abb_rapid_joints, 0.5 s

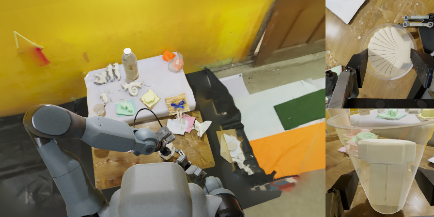R joints -105 67 24 119 7 4 -28, 308 -50 52, 69 68 -26, 70 -71 -1, 69. L joints 115 73 -80 -128 -139 23 -25, 309 -53 156, 17 -30 -94, -87 -49 0, 54. Camera -6 -13 1285, 42 -3 -91, -7 -100 0
T_ROB_R: MoveAbsJ [-105.1,67.3,24.4,119.3,6.6,4.0,-28.1], vmax, fine, tool0;
T_ROB_R: g_MoveTo 69.4;
T_ROB_L: MoveAbsJ [114.8,73.2,-79.8,-127.7,-139.2,22.7,-25.3], vmax, fine, tool0;
T_ROB_L: g_MoveTo 54.4;

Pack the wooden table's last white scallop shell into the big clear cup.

T_ROB_R: g_MoveTo 28.4;
T_ROB_L: MoveAbsJ [122.8,74.1,-78.9,-126.3,-135.0,20.2,-29.6], vmax, fine, tool0;
T_ROB_L: g_MoveTo 13.6;
